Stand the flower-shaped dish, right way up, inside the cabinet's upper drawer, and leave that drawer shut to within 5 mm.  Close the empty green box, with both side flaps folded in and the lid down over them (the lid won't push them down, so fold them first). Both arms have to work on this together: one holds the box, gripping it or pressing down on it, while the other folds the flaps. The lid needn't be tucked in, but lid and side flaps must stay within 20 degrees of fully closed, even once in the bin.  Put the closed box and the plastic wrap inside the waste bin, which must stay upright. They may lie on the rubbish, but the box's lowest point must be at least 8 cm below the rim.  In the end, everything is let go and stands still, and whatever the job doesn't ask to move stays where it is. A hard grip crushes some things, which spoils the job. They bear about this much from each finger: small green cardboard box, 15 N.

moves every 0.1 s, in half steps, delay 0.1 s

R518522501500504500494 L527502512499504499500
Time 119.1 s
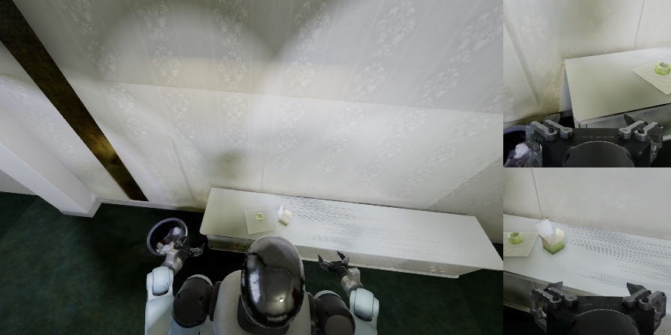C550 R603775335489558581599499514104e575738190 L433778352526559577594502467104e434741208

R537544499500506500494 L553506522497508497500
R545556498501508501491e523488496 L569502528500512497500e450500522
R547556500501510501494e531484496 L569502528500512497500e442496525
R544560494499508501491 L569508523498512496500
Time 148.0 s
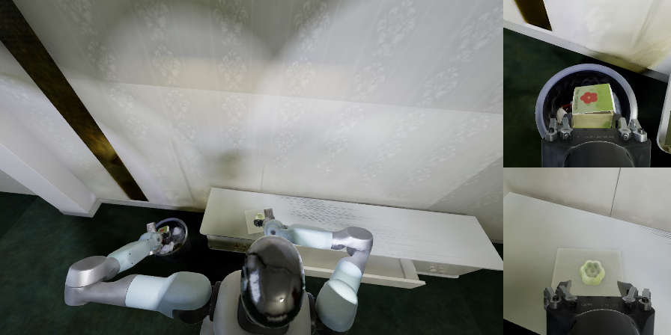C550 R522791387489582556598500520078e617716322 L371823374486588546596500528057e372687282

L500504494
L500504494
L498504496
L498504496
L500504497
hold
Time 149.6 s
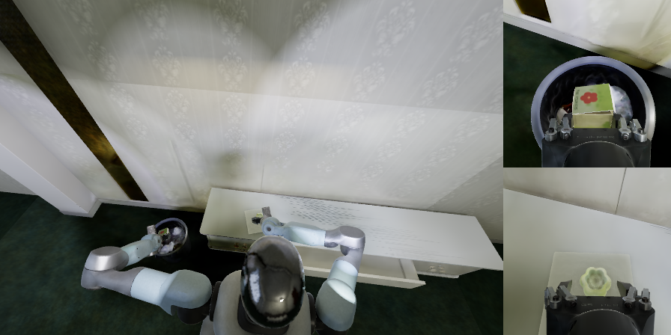C550 R519804397487582556598501520074e612720325 L366839377488588545596499528057e375696295

R503510506 L468562511
R500500500 L472562512
L476558511e521556522
L482538505e513540507
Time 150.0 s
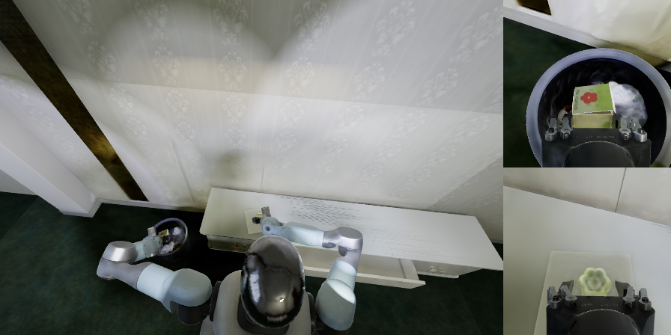C550 R519806398488582556598500520070e611722324 L362852380487588545596499528057e379705303

L486530503
L490528507
L496528510
L493522507
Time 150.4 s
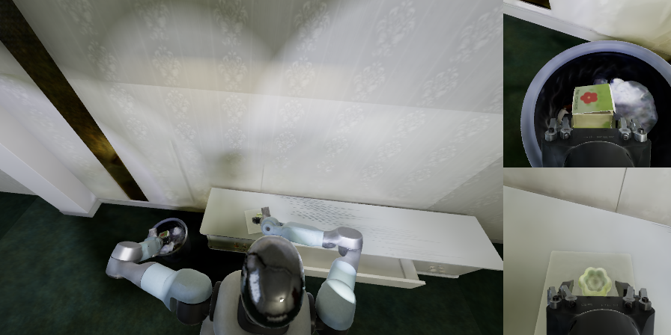C550 R519806398488582556598500520070e611722324 L360859381487588545596500528057e382713305

L492518506
L496514504
L496512504
L497510506
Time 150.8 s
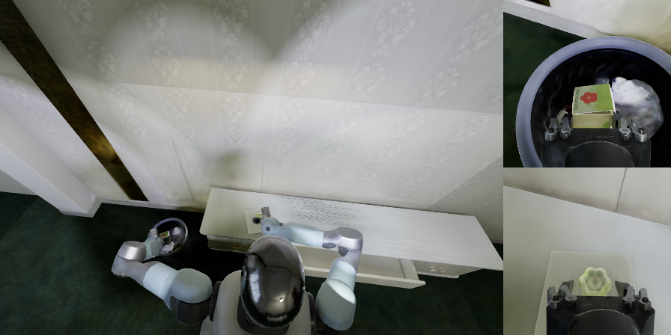C550 R519806398488582556598500520070e611722324 L359863382487588545596500528057e384717307

L497510506
L499510504
L499508501
R500500500500500500462 L499504501
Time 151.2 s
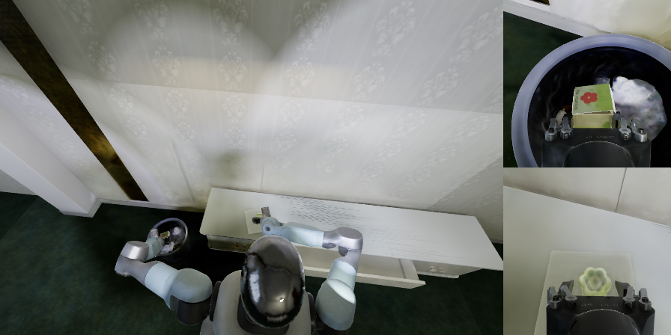C550 R519806398488582556598500520070e611722324 L359865383487588545596500528057e385719308

R500500500500500500462
R500500500500500500472
R499500501500500500482
R499500501500500500482
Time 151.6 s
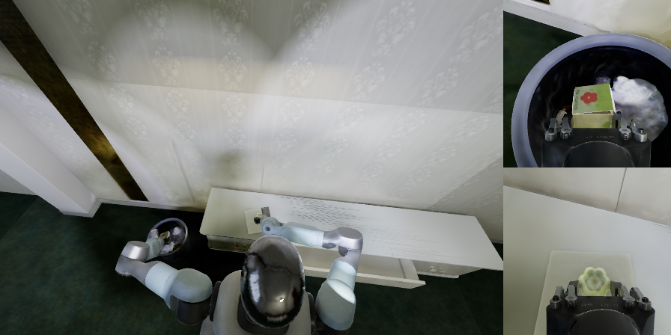C550 R519806398488582556598500520050e611722324 L359865383486588545596500528057e386720308

R500500500500500500482
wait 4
L500504500
L500510500
L499512499
L497508500
L497508500
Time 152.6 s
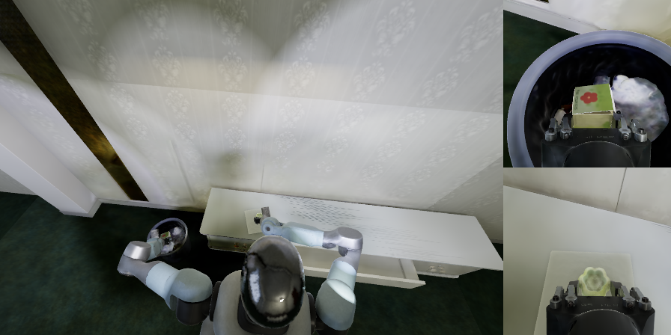C550 R519806398488582556598500520050e611722324 L359867383487588545596500528057e387721309

L499510501
L500512500
L497506500
L497506500
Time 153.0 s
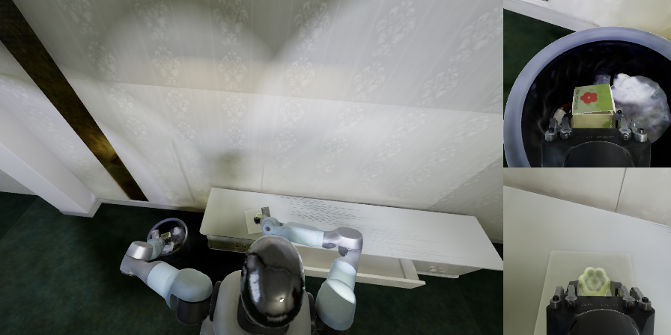C550 R519806398488582556598500520050e611722324 L359869383487588545596500528057e388723309

L497510500
L500512500
L497508500
L496506502
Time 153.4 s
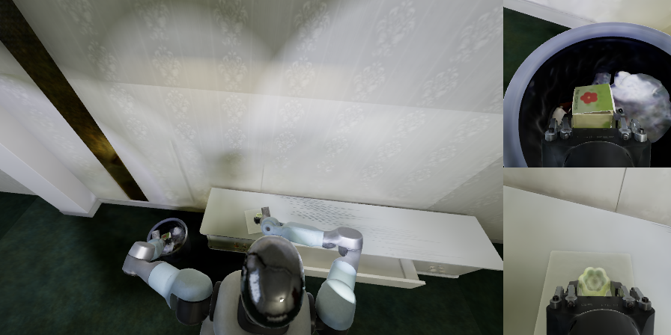C550 R519806398488582556598500520050e611722324 L359871383487588545596500528057e389725310

L497510500
L499512499
L499508499
L500500500
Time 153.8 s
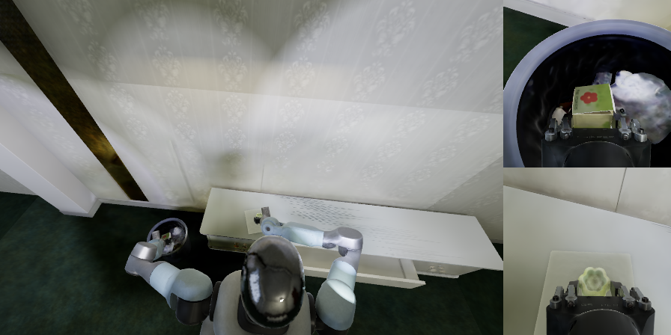C550 R519806398488582556598500520050e611722324 L359873383487588545596500528057e391727310

L500500500
hold
hold
hold
hold
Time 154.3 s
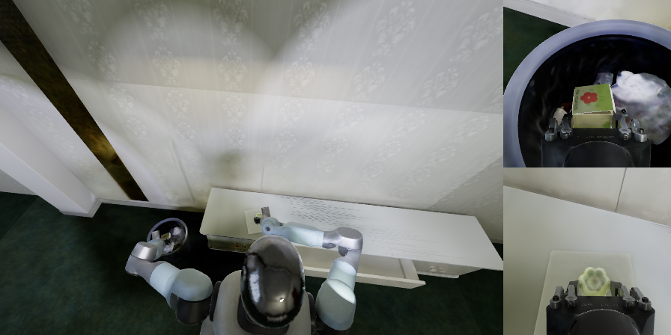C550 R519806398488582556598500520050e611722324 L359873383486588545596500528057e391727310

L507500501500500500523
L513500504500500500523
R510476493 L513468495500500500517
R519454485 L507434487
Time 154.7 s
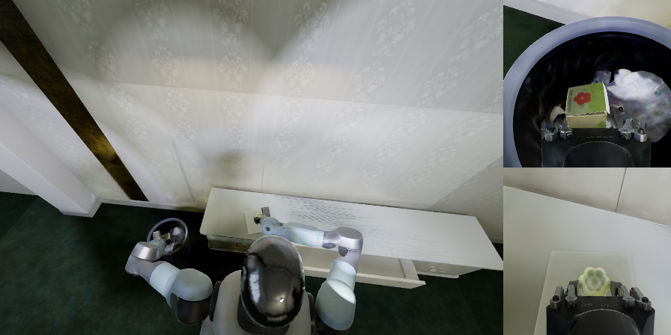C550 R520806397488582556598500520050e612722324 L360872383487588545596500528077e390725310

R522438485 L506420481
R519438482 L519426479
R510462490e519496485 L529430478
R501486499e505506491 L527432476e465440449
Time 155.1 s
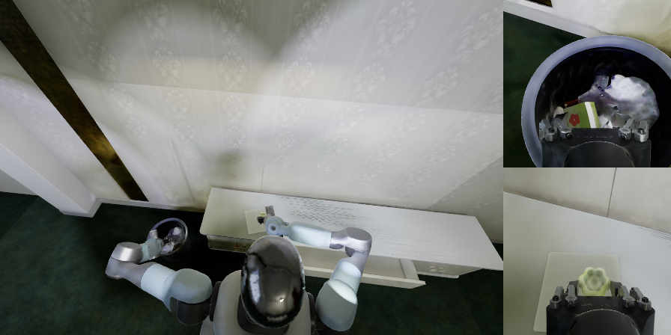C550 R524796394489582556598500520050e617718322 L361858378486588545596501529079e381711304

L526448483e474458457
L529450480
L530444473
L529442478
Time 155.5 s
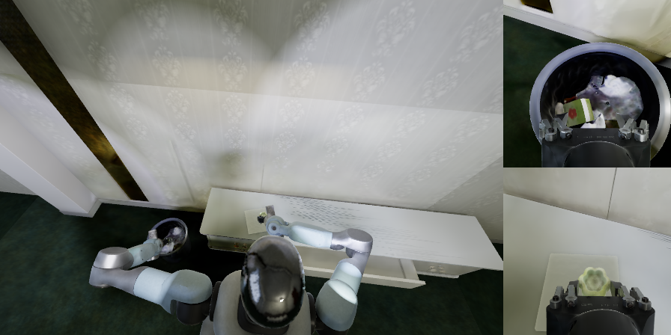C550 R524795394488582556598500520050e617718321 L365846374486588545596501529079e375701295

L525464491
L519470491
L515468490
L512468490
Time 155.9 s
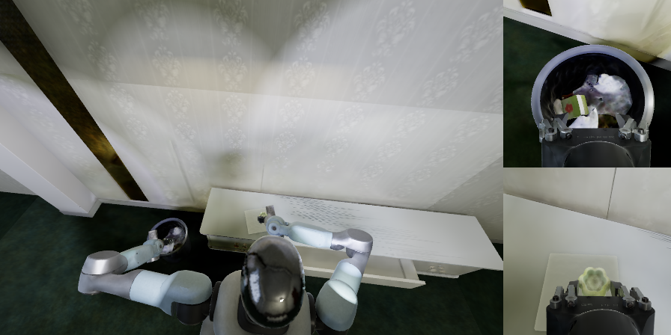C550 R524795394488582556598500520050e617718321 L369839370486588545596500528079e373695290

L514476494
L508480494
L506482497
L503484497
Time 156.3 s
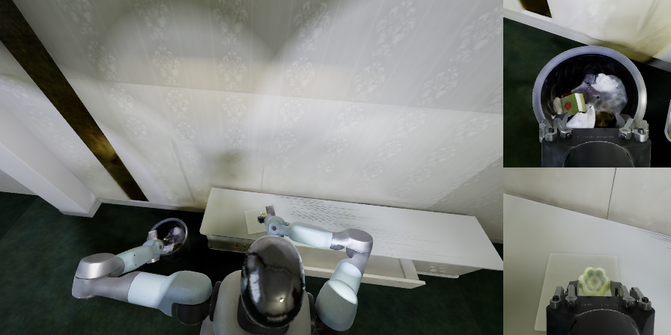C550 R524795394488582556598500520050e617718321 L371835368487588545596500528079e372691287

L504486498
L503486497
L504486498
L501488499
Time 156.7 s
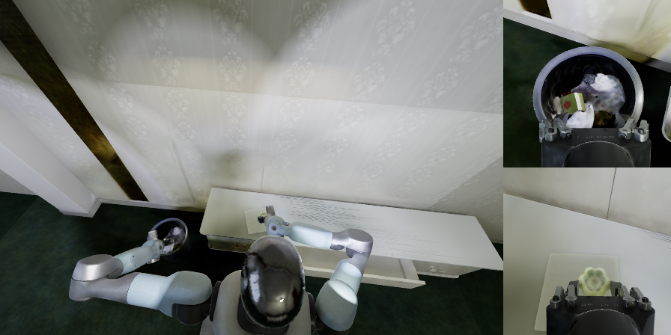C550 R524795394488582556598500520050e617718321 L372833367487588545596500528079e372690285

L500492500
L499494501
L497496503
L497496503
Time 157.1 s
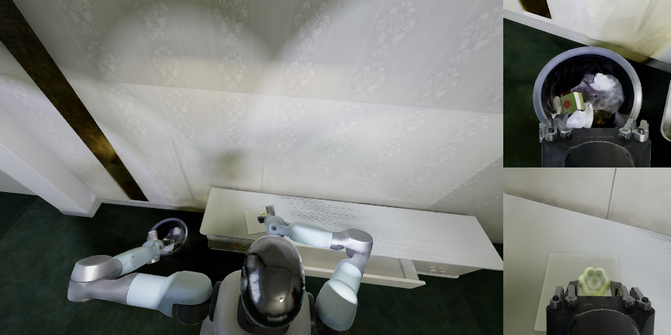C550 R524795394488582556598500520050e617718321 L373832367487588545596500528079e372689284

L497496503
L497496503
L497496500
hold
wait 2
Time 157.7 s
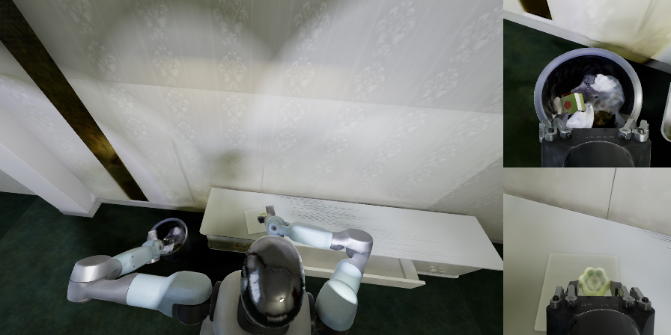C550 R524795394488582556598500520050e618718320 L373831367486588545596500528079e372689284

hold
R514500488500504500490 L518480516500500500495
R527502476500506500490 L534462531500500500495
R533504470499506501490 L548450545
R520502481 L534468528
R522502479500504500490 L532468527501500499495
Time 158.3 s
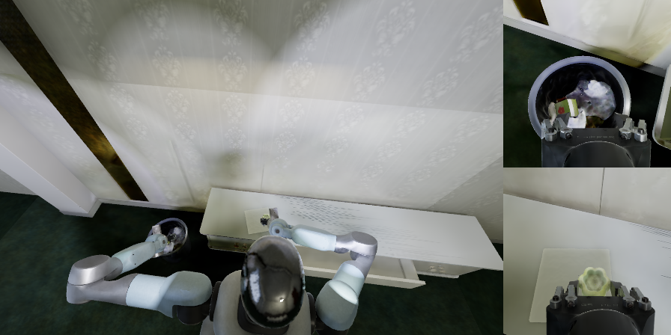C550 R529795390490582556599501517050e621718317 L378824372486588545596501528075e372688283

R527504473500506500490 L536462528500500500495
R533508468500508500490 L548450542501500499495
R520506478 L534468528
R526506472500504500490 L538470527503502497495
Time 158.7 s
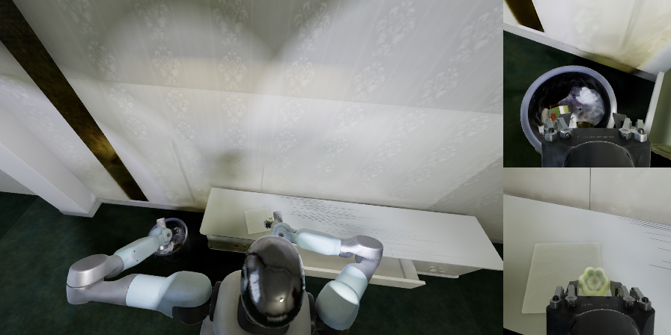C550 R535795386492582557599501513050e625718313 L385817378486588545596501529070e372688283

R540504466500508500490 L548466525501500499495
R533508468497506500490 L545468525
R533506465499506499490 L552474523500502497495
R545506457500510500490 L555474521
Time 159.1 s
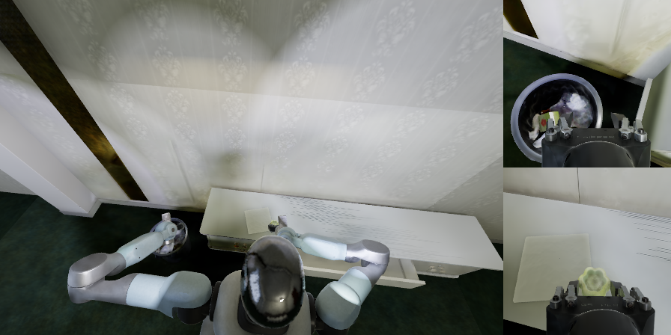C550 R541796380495582557600501508050e630717307 L392811383486588545596501529064e372689284

R552508450499510501490e535500445 L572470526501504499500
R552508450499510501490 L573474521503508500500
R550506451500510500490 L574480514504510498500
R549504453499510499490 L574482511504510498500
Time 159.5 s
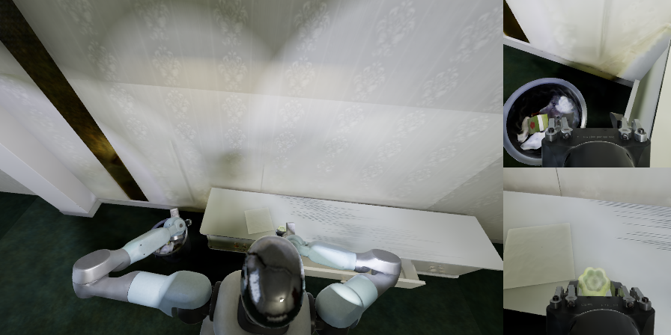C550 R552797371499581558600501501050e636716297 L404805387487588546597501526061e373691288

R550508451497510500490 L575486507501508499495
R552506453500510500490 L578488507501510499495
R552508450500510500490 L577492503504510498500
R549508447499510501490 L575494501504508498500e508530518
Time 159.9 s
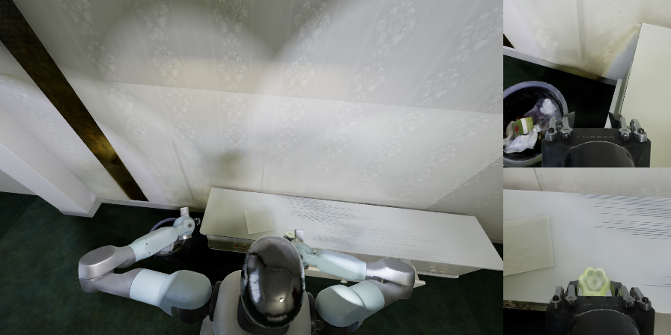C550 R563797363503581558600500493050e642712287 L419802388490587549598500520057e374694292

R550508449497510500490 L578498496501508499500e509534519
R550508451497510500490 L578502493501510499500
R549510453499510501490e517478437 L576500494501510499500
R552512450500510500490e515476437 L575498496501508499500
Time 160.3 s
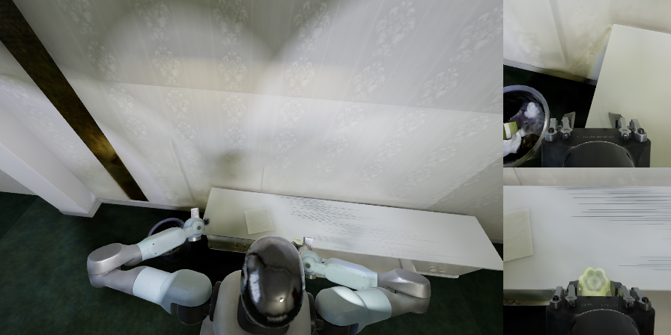C550 R574799353507582557599501486050e647706275 L433801388493586551599500514057e376699297

R551520454500512500490 L576498497503508500495
R548530457499512501490 L576496500503510500495
R541546464497508500490 L576498497501510499495
R537558472 L573496497501508499500e522542526
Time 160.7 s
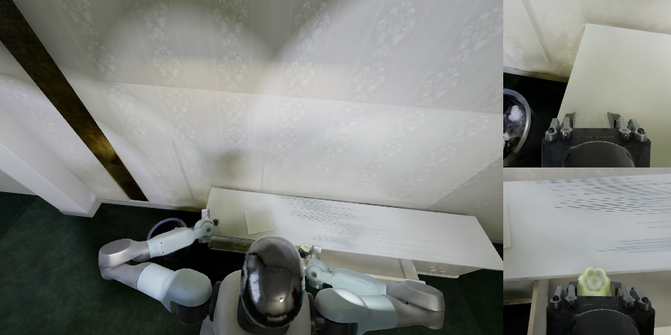C550 R584803345511581557598502479050e649702266 L448801388496585553600500508053e379705304

R528568482 L576496497503508500500e525546526
R524572486 L576500494503508497500
R515574498 L576502494503510497500
R514574505 L572500496501510499500
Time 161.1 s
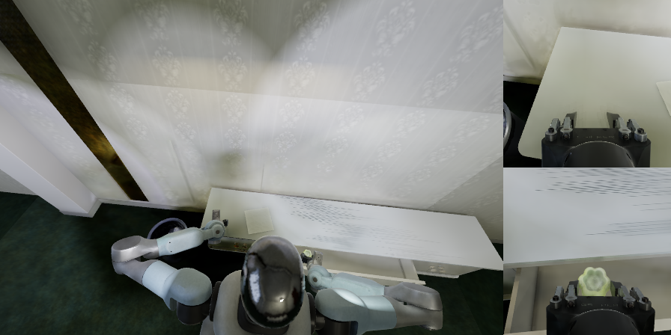C550 R588815343511582557598501479050e648705266 L462799388499583555600500502051e384713310

R515570519e488544510 L575502496500510500500
R514566526e486546509 L574502500503510500500
R513560536 L574506503503508500495e542546531
R513560539 L569510502500504500495e548550531
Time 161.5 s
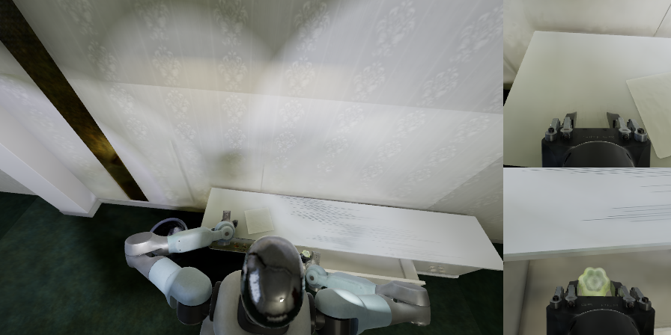C550 R590829347511582556598501479050e646713269 L477799388503582557600500495050e391720317

R513558542 L571514503
R513552536 L563516506500502500500
R509534525 L541512505
R508522515 L531512504
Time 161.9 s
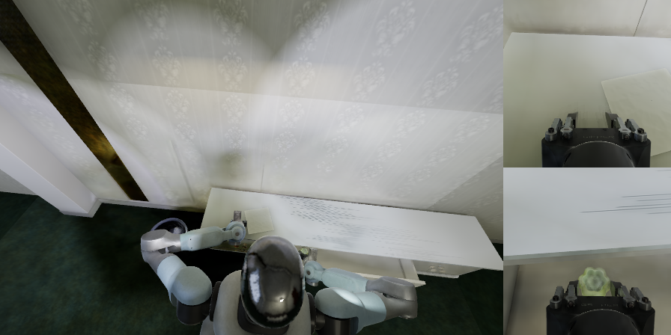C550 R591839354512582556598501479050e642720274 L490801389504582557600500493047e401728323

R503516511 L530512506
R503516508 L531512504500502500500
R503514508 L523510505
R503510506 L519508504
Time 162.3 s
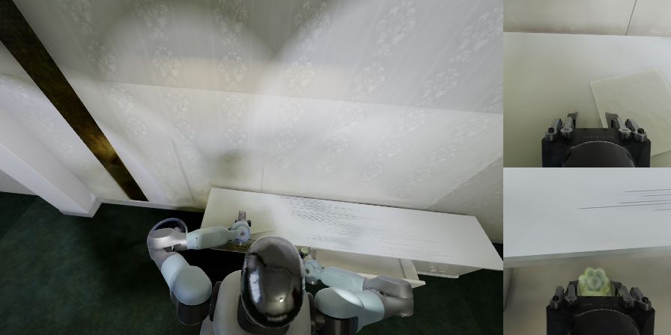C550 R592842356512582556598501478050e641723275 L496803390504582557600500492047e406731326

R502508504e495510493 L516506504
R500508503e497510492 L514506502
R499508501 L513506501
R499508501 L513506501e508492512
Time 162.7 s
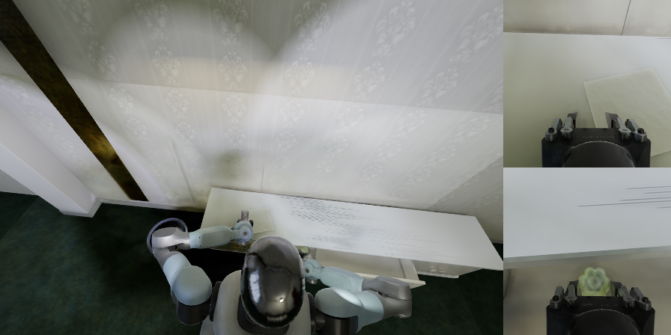C550 R592844357512582556598501478050e640724275 L499803391504582557600500492047e408732328

R500506503 L511506502e506490514
R501506501 L511506502500502500500
R500504500 L507506498
L503504497
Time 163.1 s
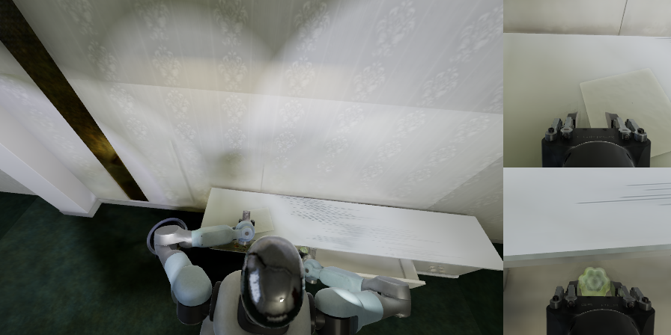C550 R592845357512582556598501478050e640725275 L501804392505582557600500492047e410731330

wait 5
L503506500
L503510500
L500514497
L500510497
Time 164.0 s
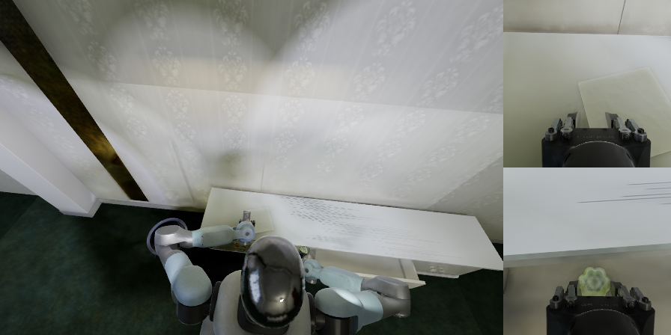C550 R592845357512582556598501478050e640725275 L502805392505582558600500491047e410732330

L500510497
L501512499
L500514497e499492504
L500514497e499492504
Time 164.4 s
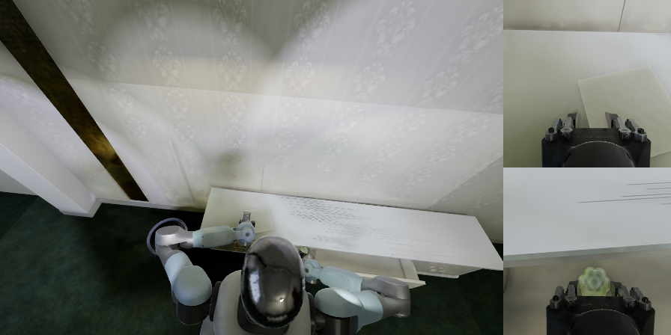C550 R592845357512582556598501478050e640725275 L502807392505582557600500492047e411732330

L499512499
L500500500
L500500500500500500500
hold
